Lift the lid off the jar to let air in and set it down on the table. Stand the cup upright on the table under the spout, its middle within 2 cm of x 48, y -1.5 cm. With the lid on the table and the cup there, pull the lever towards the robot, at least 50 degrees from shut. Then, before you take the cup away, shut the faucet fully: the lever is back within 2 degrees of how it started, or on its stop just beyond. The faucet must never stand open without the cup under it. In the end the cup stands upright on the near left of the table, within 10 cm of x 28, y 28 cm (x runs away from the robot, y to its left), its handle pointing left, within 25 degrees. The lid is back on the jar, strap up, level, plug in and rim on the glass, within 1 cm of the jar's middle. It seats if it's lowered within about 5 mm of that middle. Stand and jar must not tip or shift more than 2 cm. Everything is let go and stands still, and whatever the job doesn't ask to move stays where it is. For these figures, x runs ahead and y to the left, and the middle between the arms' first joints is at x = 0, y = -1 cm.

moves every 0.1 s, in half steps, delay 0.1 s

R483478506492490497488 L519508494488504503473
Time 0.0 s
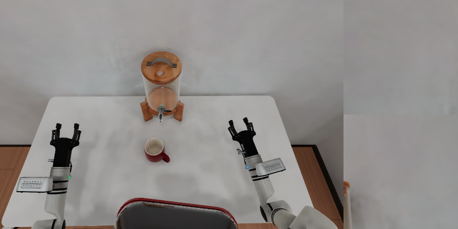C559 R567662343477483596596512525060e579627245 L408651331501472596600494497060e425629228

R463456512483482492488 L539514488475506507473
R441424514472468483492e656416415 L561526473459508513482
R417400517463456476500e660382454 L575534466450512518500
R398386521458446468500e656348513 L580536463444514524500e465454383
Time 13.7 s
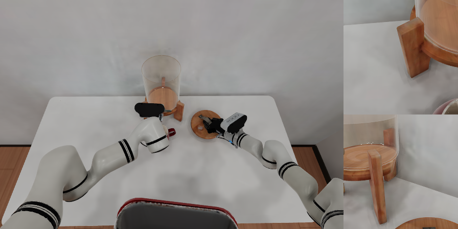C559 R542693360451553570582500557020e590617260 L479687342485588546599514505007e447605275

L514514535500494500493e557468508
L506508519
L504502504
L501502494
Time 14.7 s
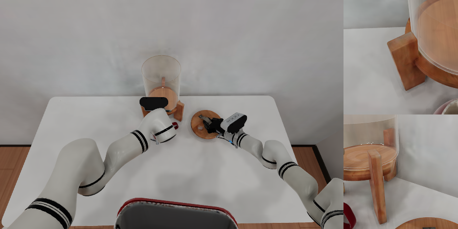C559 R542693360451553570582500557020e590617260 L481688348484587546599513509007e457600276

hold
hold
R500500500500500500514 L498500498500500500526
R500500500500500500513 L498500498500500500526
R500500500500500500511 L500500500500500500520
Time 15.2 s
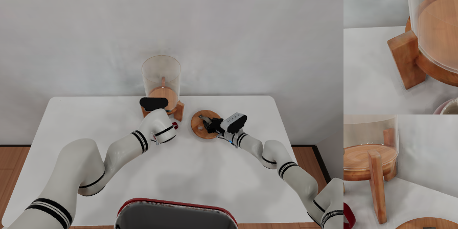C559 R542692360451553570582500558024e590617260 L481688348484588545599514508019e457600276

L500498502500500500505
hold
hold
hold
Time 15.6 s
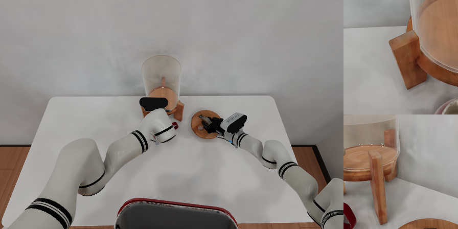C559 R542692360451553569582500558031e591616260 L481688348483588545599514509032e456600277

R504476496 L505480489
R507450491 L508460479
R491428487502492498500 L499442470502508500500
R472420485500486496500 L490432463502518500500
R430420486500472496500 L470440461500534498500
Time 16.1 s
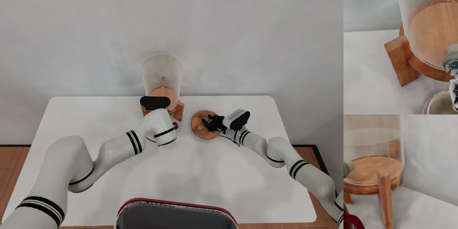C559 R539682357449553567580501560031e598609261 L484679343487588547599513504032e448599278

R402424489502462496500 L456452463500548496500e361480497
R386428486502458498500 L441464460498550496500e353472484
R382430485502458498500 L443466460497552494500
R388442490502464496500 L436480451495550492500
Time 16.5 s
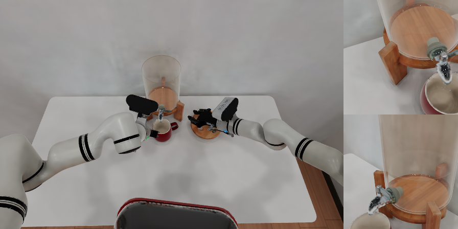C559 R520668353435555552563501578031e600595273 L478670334507588547594510468032e423596276

R393452494502468498500 L427494442493548493500
R422482506500480498500 L423518436489542495500
R445508512500492500500e451504529 L423532436489534495500
R461522512 L440532448490520497500
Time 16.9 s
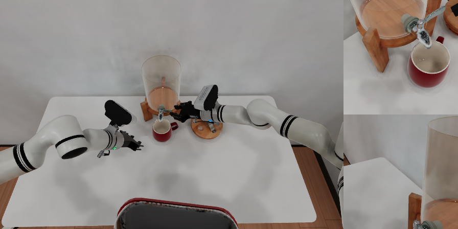C559 R503662353427556540548499588031e591589283 L465670322526590536576504435032e400590265

R465520510 L456528463492510497500
R478512504 L480514484496506498500
R490504499 L487508493
hold
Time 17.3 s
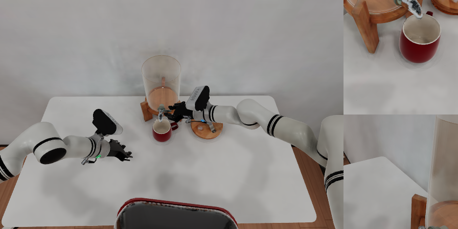C559 R498665355427556540548500588031e586591286 L458674315530591530571500429032e393587258

hold
hold
hold
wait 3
R495500489500510500485
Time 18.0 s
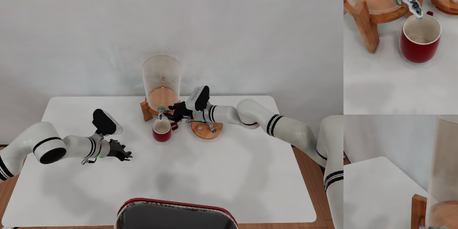C559 R498665355427556540548500588031e586591286 L458674316530591530571500429032e393587258

R493500477500520500485
R493500471500522500490
R494500479500522498500
R488500481500522498500
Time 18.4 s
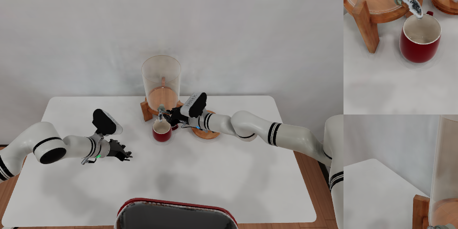C559 R496665351434556550561500580017e587590286 L458674316530591530571500429032e393587258

R482498482500522500500
R476498484500522502500
R472500483500522500500
R470500485500520500500
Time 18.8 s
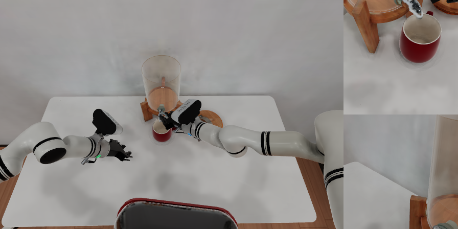C559 R493665349442556560572499570017e584590287 L458674316530591530571500429032e393587258

R466500488498518500500e464540498
R477500490498510500500e481534492
R489504489496506504500
R499506494
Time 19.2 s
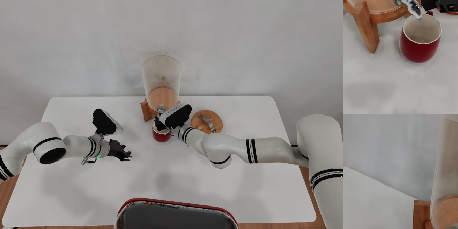C559 R488664348449556565579499562017e578595288 L458674316530591530571500429032e393587258

R502504498
hold
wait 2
R506500503500494500500
R511500505500490500500
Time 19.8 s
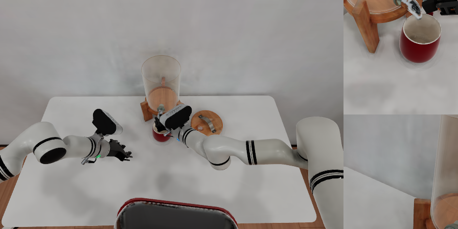C559 R488665347448556565578500562017e578595287 L458674316530591530571500429032e393587258

R515500508500490498500
R517502508500490498500
R519500510502490498500e525496491
R519500510502492498500e523500489
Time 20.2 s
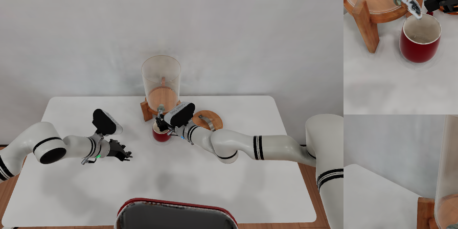C559 R489665347442556559571500570017e582593287 L458674316530591530571500429032e393587258

R521502512500494500500
R522502514500490500500
R522500514502492498500
R500500500500500500500
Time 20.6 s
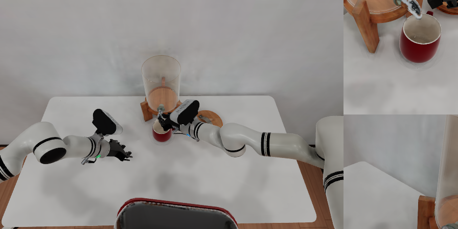C559 R492665348438556555567501574017e585592285 L458674316530591530571500429032e393587258

R500500500500500500500
hold
R507500505
hold
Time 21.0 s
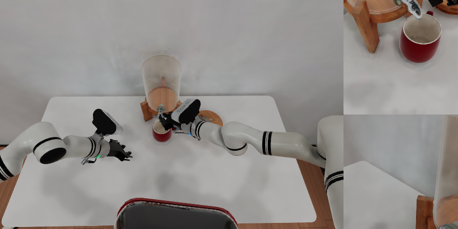C559 R492665348438556555567501574017e586591285 L458674316530591530571500429032e393587258

hold
R507500505
R511500509502502498500
R511498511
R511498511502496500500
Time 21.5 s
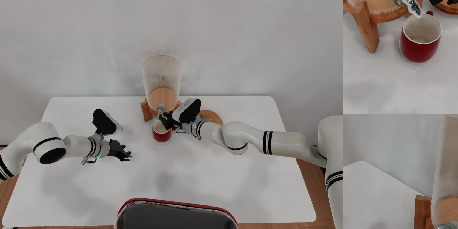C559 R493665349438556555567500574017e586591285 L458674316530591530571500429032e393587258

R513500511502490500500
R513500513502490498500
R513500513502490498500
R511498513502488500500
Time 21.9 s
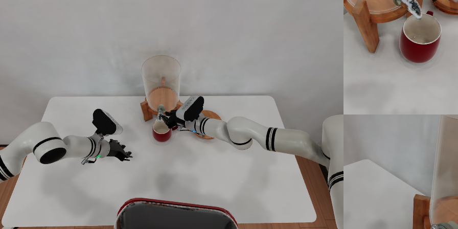C559 R494665350435556551562500578017e587590285 L458674316530591530571500429032e393587258

R511498513500492500500
R512500515500492500500
R508498515500488500500
R505498511502492498500
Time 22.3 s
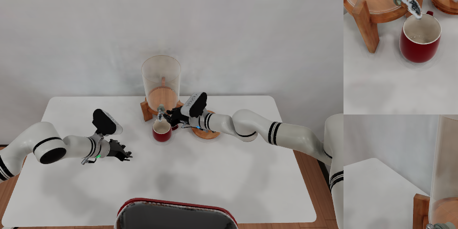C559 R496665352431556546556500583017e588589285 L458674316530591530571500429032e393587258

R501498510502494500500
R501500508500492500500
R503500510500492500500
R503498508502494500500
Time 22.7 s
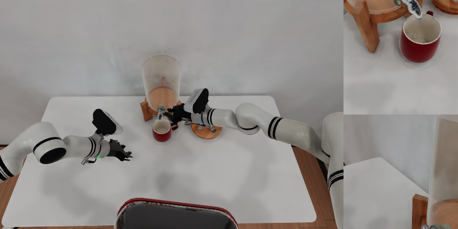C559 R497665354429556542551500586017e586589286 L458674316530591530571500429032e393587258

R501500508502494500500
R501500510
R501500510500496498500
R501498508
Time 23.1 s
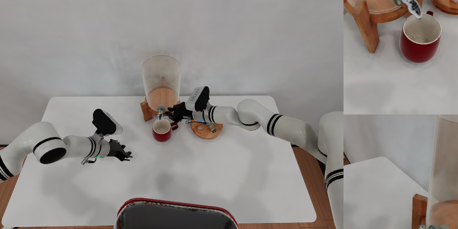C559 R497665355427556540548500588017e585589287 L458674316530591530571500429032e393587258

R499498510
R499498508
R499498508
R499498508
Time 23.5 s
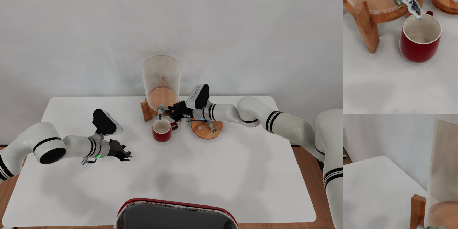C559 R497665356427556539547500588017e584589288 L458674316530591530571500429032e393587258

R499500510
R500500500
R500500500500500500500
hold
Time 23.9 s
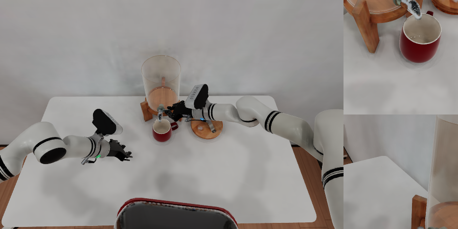C559 R497665356427556538546500589017e583589288 L458674316530591530571500429032e393587258

hold
hold
hold
R518484500500500500513
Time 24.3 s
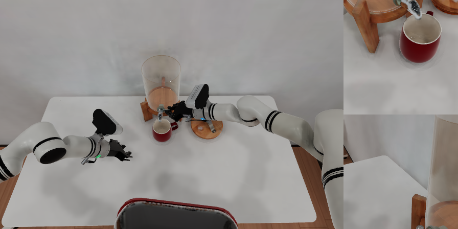C559 R497665356427556538546500589017e584589288 L458674316530591530571500429032e393587258

R536470500500500500513
R563476491500504500509
R580488477500506500500
R600514455500512502500
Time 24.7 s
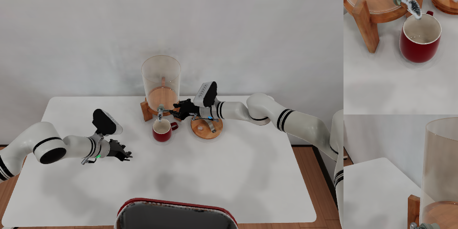C559 R506661353427556539547500588029e593587282 L458674316530591530571500429032e393587258

R613532443502518502500
R622558440498524502500
R621564449498528502500
R620576461498532500500
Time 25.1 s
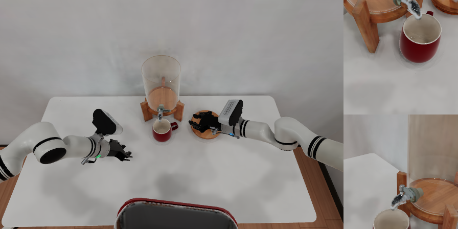C559 R529668344432553551559499581029e606593266 L458674316530591530571500429032e393587258

R611584464498534502500
R606586474498536502500
R598588477496536504500
R571568484498528504500
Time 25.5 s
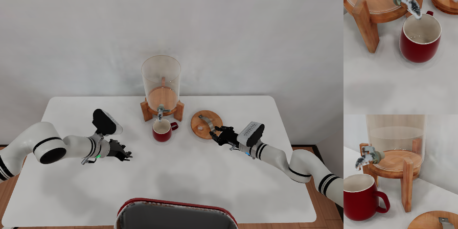C559 R549682340444553564575498566029e609604249 L458674316530591530571500429032e393587258

R547552485498520502500
R517524492498510502500
R506508495
hold
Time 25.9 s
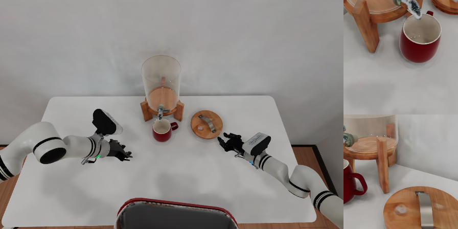C559 R557691338452553570582500557029e605611242 L458674316530591530571500429032e393587258

hold
R486496520500500500512 L524498516500498496500
R470492541500500500512 L548498531499498494500
R451488566502498500508 L586494549497498488500
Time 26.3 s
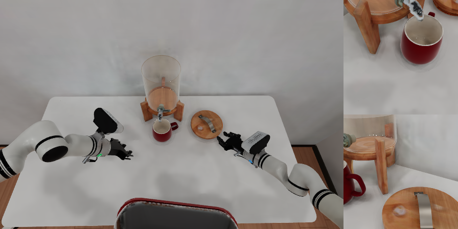C559 R556690341452553570582500557036e604611244 L460674318530591530571499430032e396588260

R442488577 L607494563494498485500
R445498570 L616498566496498484500
R454508559 L613506560495498487500
R466520540 L604516553495500490500
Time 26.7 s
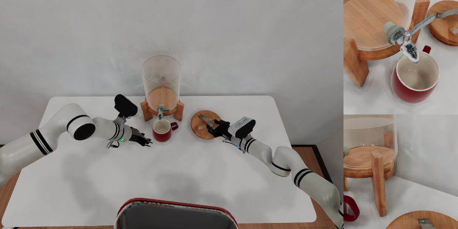C559 R547690355452553570582499557041e598612256 L478674330537589528573491432032e409592271

R469518532 L596524550497500492500
R482510516 L574536534
R490500505 L555544522
L536542512
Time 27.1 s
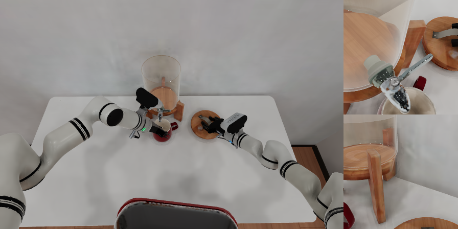C559 R542693360452553570582499557041e592614262 L494680339540588526572487432032e426596278

L527534509
L523530508
L521528506
L516516502
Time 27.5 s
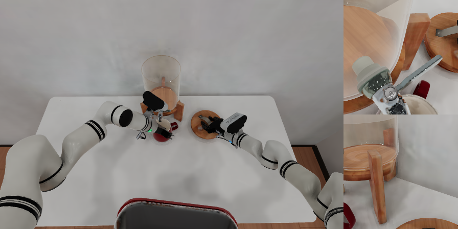C559 R542692360452553570582499557041e592614262 L498688342540588526572487432032e435599278

L510504501
L506498501
L504498502
hold
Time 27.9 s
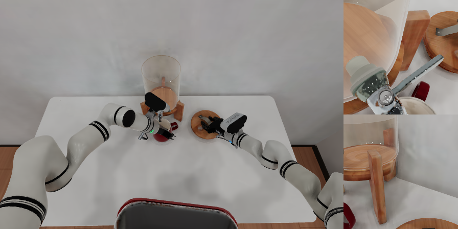C559 R542692360452553570582499557041e592614262 L499689342541588526572487432032e437600278

hold
hold
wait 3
R500500500500500500460 L500500500500498500468
R500500500500500500460 L500500500500498500468
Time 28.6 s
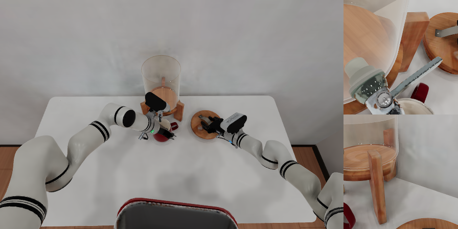C559 R542692360452553570582499557028e592614262 L499689342541587526573486433020e438600278

R500500500500500500472 L500502498500500500480
R500502500500500500482 L498502498500500500493
R500502500500500500482 L498502500500500500493
R500500500500500500482 L498502500500500500493
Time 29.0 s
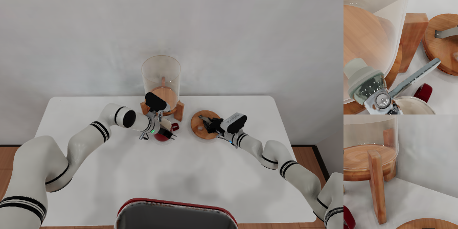C559 R542692360452553570582499557020e592614262 L500689342541587526572486432007e437600278

R500484500 L498494500
R500466500 L498484498
R502460502 L500486500
R504464504 L500492504
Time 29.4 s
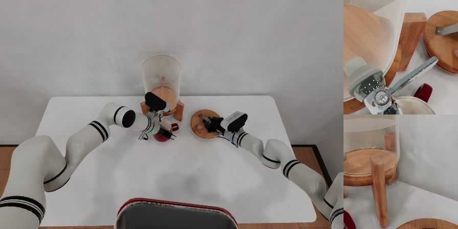C559 R542687359451553570582500557020e595612262 L499687341541587526572486432007e436599278

R504480502 L500498502
R502492502 L500496502
L500496502
L502498502
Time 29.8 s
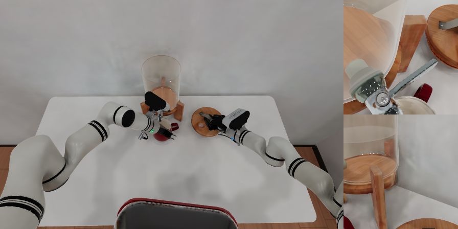C559 R542685360452553570582499557020e598609262 L499687341541587526572486432007e435599278

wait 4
R496476500500498502490 L489498493500488500493
R494456501500496502490 L474498487500476500493
R495418507500492500490 L451498477500464502493
R495392509502490498490 L437496475502450502493
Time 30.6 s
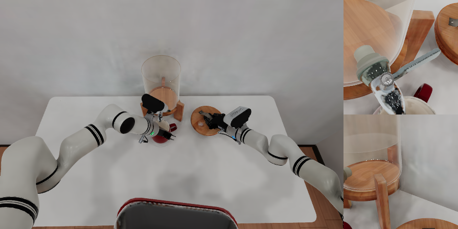C559 R541680359449553568581502559020e601604263 L497687339538587531581485444007e431600277

R494366515504488496490 L435494473504448504493
R495364513504490496490 L433494475502448504493
R494358517506488497490 L437496479502446504493
R494360515504488498490 L440496480500444504493
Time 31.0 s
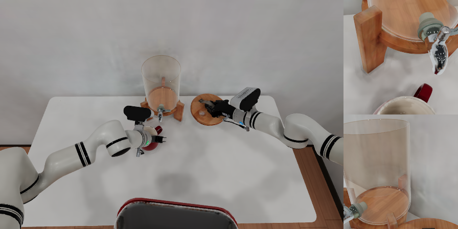C559 R538655360445553564576502565020e608582269 L484685334522587543597485481007e422603272

R493360513504488498490 L447496480500446502493
R489356513504488498490 L450494481500444502493
R478364517504488498490 L446496482500444502493
R464366522506484497490 L448496482500444502493
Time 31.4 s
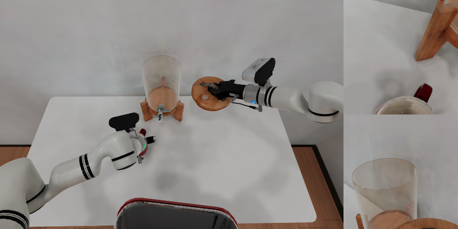C559 R536627361439554559571502571020e606557273 L472684330499588548595485528007e425609268

R435394533506482497490 L443496478500442502493
R414422544506482497490 L443496476500442502493
R394460542504480500490 L441498474498442502493
R390486540504482500490 L439500472498442502493
